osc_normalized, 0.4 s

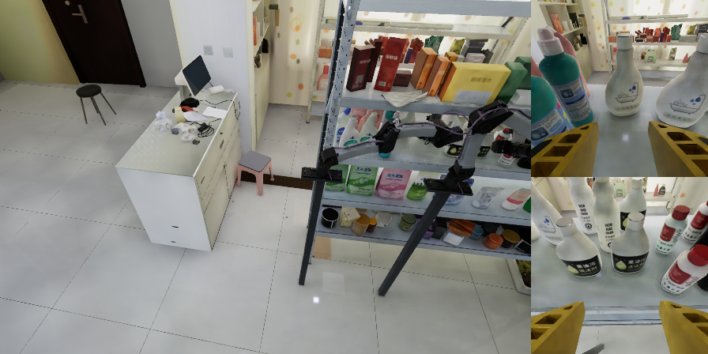R 135 -531 180, 86 -1 -51, -1 -100 0, 66. L 263 -194 171, 97 12 -22, 12 -99 -1, 45. Camera -1119 448 1031, 72 10 -69, 14 -99 0

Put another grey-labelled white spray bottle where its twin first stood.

[0.000, -0.003, 0.000, -0.003, 0.000, -0.002, -0.42, 0.002, -0.027, 0.004, -0.075, -0.006, 0.001, 0.05]
